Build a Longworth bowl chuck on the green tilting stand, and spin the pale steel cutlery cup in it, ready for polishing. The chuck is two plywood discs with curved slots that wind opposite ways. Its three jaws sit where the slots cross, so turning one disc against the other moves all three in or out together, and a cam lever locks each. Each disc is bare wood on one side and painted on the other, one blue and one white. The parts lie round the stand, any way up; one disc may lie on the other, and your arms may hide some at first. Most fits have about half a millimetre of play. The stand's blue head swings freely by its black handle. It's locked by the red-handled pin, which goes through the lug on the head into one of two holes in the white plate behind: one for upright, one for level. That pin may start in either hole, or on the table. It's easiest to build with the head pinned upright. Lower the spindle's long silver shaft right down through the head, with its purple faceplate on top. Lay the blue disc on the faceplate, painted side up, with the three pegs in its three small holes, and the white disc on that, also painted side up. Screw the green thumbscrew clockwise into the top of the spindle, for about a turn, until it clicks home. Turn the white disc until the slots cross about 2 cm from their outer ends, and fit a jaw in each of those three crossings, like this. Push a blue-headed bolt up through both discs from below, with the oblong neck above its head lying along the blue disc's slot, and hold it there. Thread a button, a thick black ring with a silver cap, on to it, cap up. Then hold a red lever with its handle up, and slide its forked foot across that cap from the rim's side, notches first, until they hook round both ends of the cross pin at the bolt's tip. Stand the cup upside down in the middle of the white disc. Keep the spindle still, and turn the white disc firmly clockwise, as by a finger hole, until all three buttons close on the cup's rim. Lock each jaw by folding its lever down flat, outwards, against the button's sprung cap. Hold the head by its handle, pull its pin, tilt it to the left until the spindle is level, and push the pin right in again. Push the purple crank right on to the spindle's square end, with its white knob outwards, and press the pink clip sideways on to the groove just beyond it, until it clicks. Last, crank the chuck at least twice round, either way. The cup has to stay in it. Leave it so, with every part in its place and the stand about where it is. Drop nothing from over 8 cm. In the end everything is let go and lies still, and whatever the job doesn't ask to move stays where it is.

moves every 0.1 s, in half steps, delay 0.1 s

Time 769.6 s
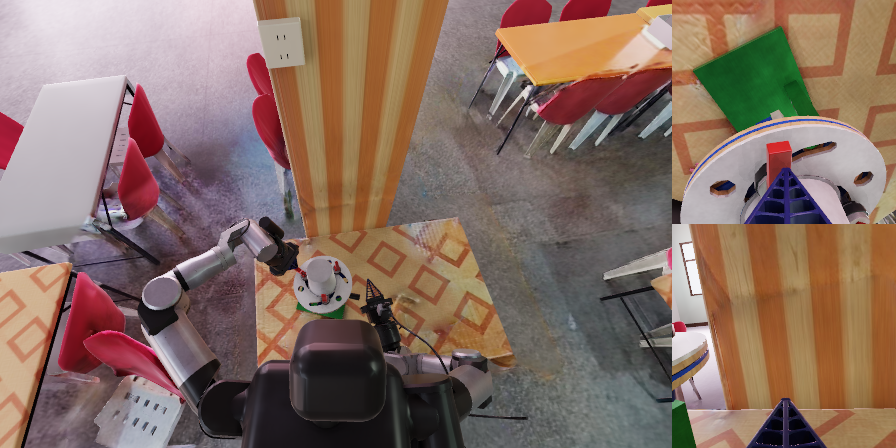C561 R524777341473484595595510529000e586738256 L457762345523597510554479581000e395679293

R521494519499508502500
R521494519499508502500
R522494520497510501500
R520492521497510501500
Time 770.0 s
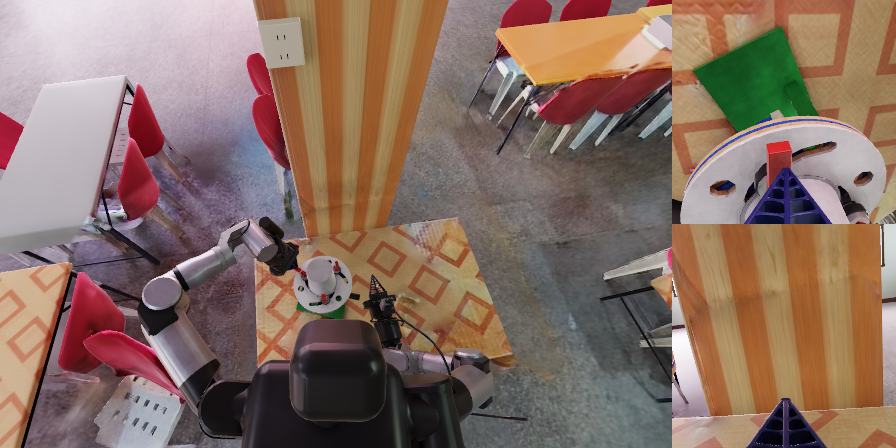C561 R529776345480486597597512522000e587737257 L457762345523597510554479581000e395679293

R511496512
R514496512499504502500
R520496516498508503500
R521492519498510503500
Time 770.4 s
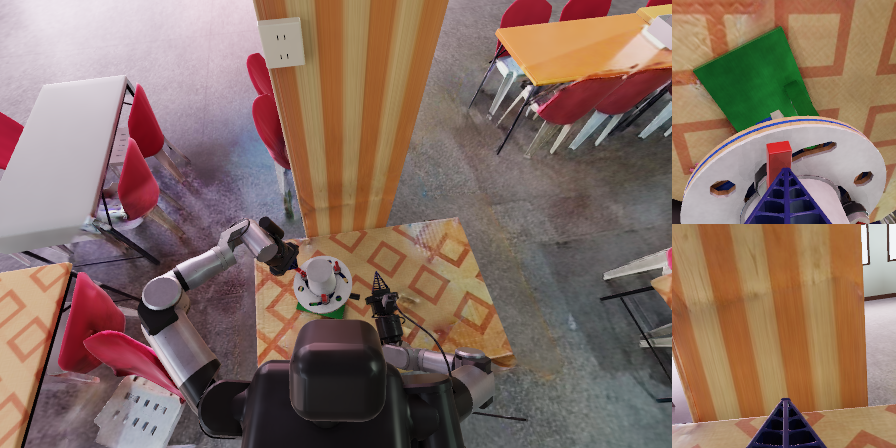C561 R532776348484487598598513518000e587737257 L457762345523597510554479581000e395679293

R519492518498508503500
R521494519498508503500
R522494520498508503500
R519492518498508503500
